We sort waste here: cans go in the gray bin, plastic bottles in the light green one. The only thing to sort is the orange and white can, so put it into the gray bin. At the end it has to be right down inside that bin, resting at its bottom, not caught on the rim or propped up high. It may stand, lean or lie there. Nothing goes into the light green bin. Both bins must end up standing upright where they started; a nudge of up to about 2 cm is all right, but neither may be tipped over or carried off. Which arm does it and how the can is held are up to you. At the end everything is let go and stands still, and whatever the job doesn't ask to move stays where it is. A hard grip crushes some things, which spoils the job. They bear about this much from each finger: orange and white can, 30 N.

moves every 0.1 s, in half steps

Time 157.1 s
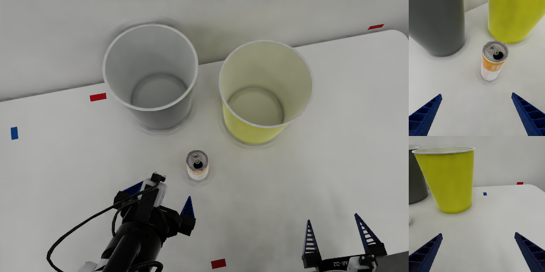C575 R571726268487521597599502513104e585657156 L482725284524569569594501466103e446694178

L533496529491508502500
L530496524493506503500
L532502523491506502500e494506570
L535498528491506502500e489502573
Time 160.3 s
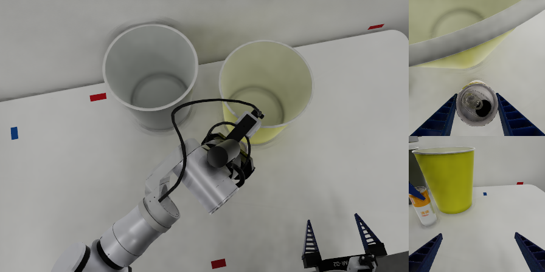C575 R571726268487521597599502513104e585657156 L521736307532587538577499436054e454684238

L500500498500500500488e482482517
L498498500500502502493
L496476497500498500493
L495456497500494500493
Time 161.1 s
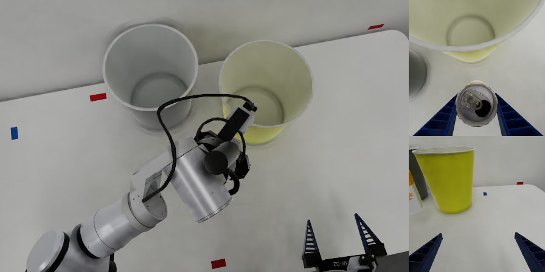C575 R571726268487521597599502513104e585657156 L515716304528587540582500443052e447676244

L462400498502490500490
L462400507502488498490
L460402514502486498504e468430538
L460402525502486500500e465416542
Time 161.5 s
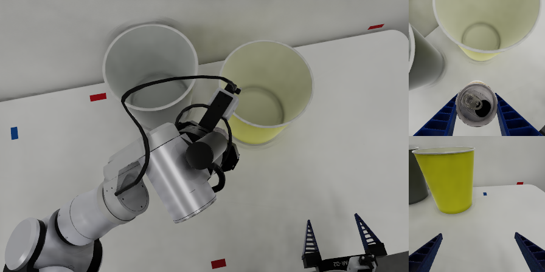C575 R571726268487521597599502513104e585657156 L507697305525587542587499451052e443666250

L460404539504486503490
L463410543502484500490
L461420549502482500504e484420527
L462428556500482500500e481414523
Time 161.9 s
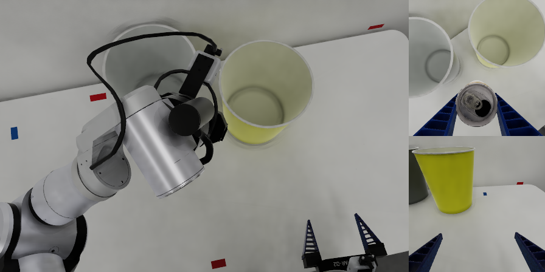C575 R571726268487521597599502513104e585657156 L499680314520587546592500461052e440652256

L476460536502490500490
L494488511
L500500498500500500504
hold
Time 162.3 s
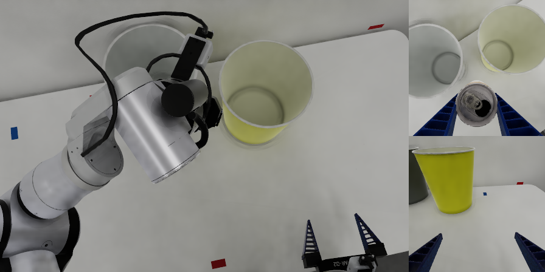C575 R571726268487521597599502513104e585657156 L498677317519587547593500464052e439647257

L498498500500500502490
hold
L500500500500498500504
hold
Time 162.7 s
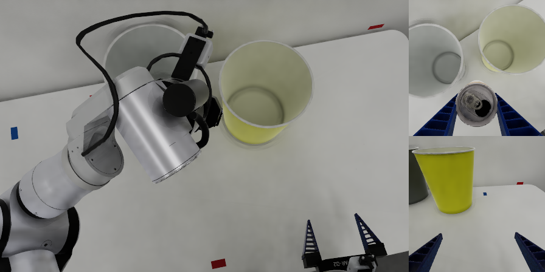C575 R571726268487521597599502513104e585657156 L498677317518587547593500464052e439647258

L500500500500500500490
hold
L486474518500492500504
L472448535500484500500
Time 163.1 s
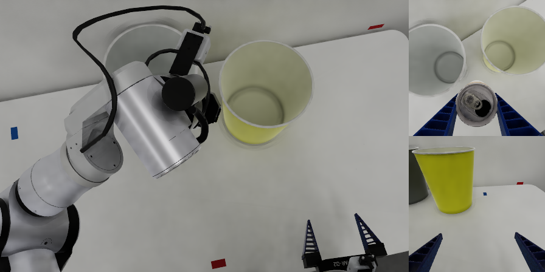C575 R571726268487521597599502513104e585657156 L497675318517587547594500465052e440646258

L463452550500482500490
L461472553500486500490e487442504
L458490557500486498504e482448498
L451498561502484500500
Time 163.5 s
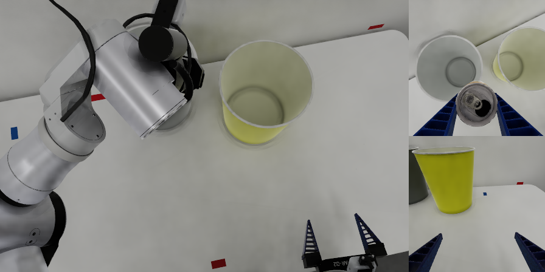C575 R571726268487521597599502513104e585657156 L489668329512586549597500476052e438635259

L458514557500488500490
L460522555498488500490
L465532552498488500504e507492504
L467538551500490500500e509494504
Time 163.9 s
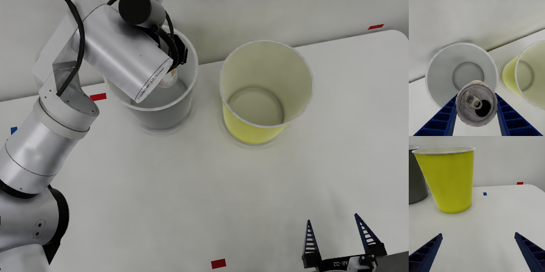C575 R571726268487521597599502513104e585657156 L480673341508587549599500485052e440634260

L467546544500490500490
L471552541500490500490
L478560536498492500504
L481562533498492500500
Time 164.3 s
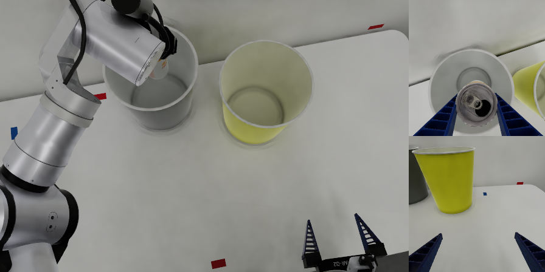C575 R571726268487521597599502513104e585657156 L475684350505586550600500491052e443636261

L484566527500492500490
L487568524500494500490
L491572516498496500504
L493572515498496500500
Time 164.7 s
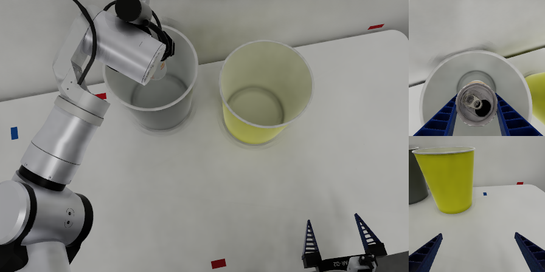C575 R571726268487521597599502513104e585657156 L472696354503586550600500494052e446641261

L496574511500496500490
L496574507
L498576502498498500504
L498574500
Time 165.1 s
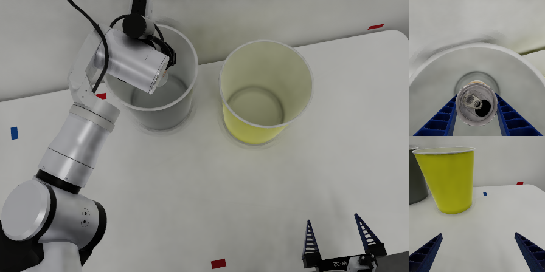C575 R571726268487521597599502513104e585657156 L472712356503586550600499496052e450647261

L498574498500498502490
L498576498
L503574496498500500504
L498570498
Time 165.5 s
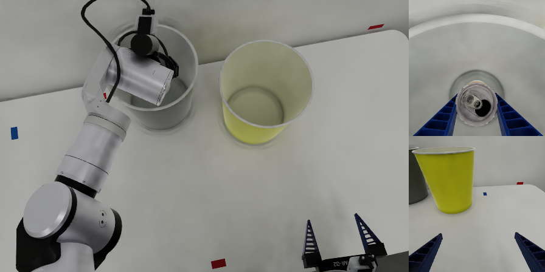C575 R571726268487521597599502513104e585657156 L472727356502587550600500495052e455653261

L496554499500498500490
L498540498
L500520500500500500525
L500508498498500500525
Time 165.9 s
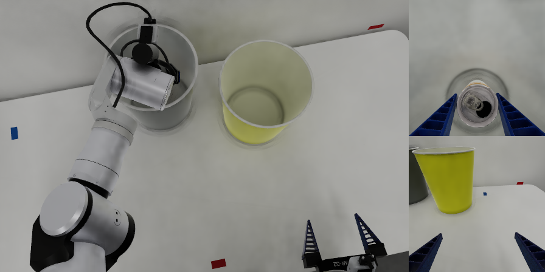C575 R571726268487521597599502513104e585657156 L472733356502587550600500496066e459654260

L500498500500500500517
L504496501
L502476500
L500456500
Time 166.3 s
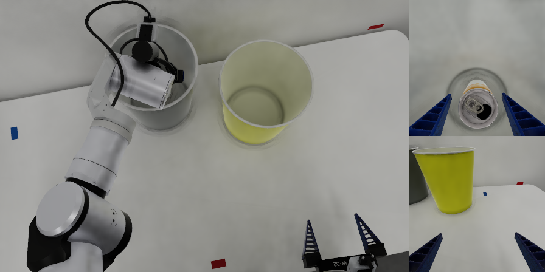C575 R571726268487521597599502513104e585657156 L472732355502587549600500496075e458654260

L500422502
L504400503
L507384506
L507384504
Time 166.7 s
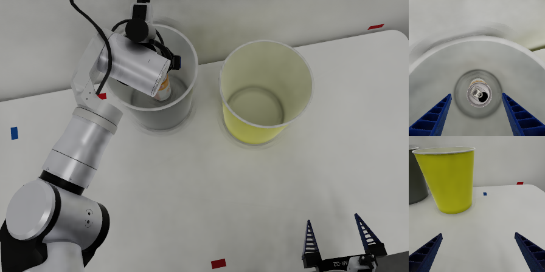C575 R571726268487521597599502513104e585657156 L471711355501587549600501496075e451647261

L505394503
L504404503
L504446503
L502480502
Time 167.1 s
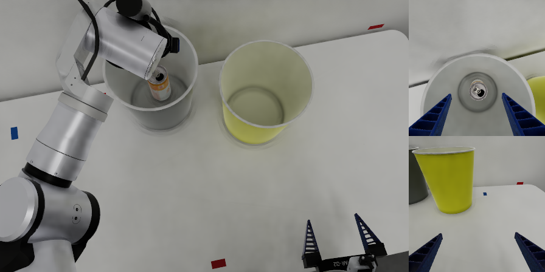C575 R571726268487521597599502513104e585657156 L472696356502587550600500496075e449640262

hold
hold
hold
hold
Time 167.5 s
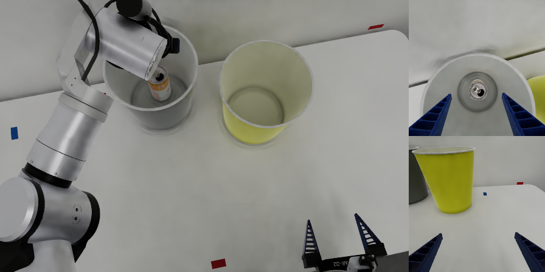C575 R571726268487521597599502513104e585657156 L472696356502587550600500496075e449640262

hold
hold
hold
hold
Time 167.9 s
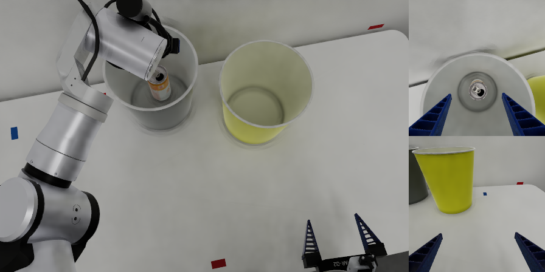C575 R571726268487521597599502513104e585657156 L472696356502587550600500496075e449640262

hold
hold
hold
hold
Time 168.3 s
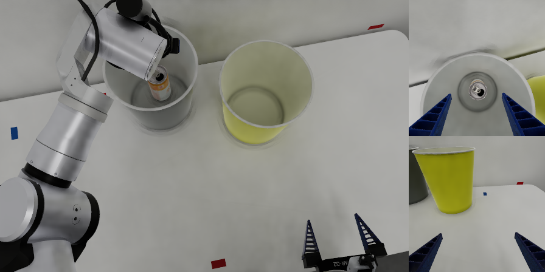C575 R571726268487521597599502513104e585657156 L472696356502587550600500496075e449640262

done
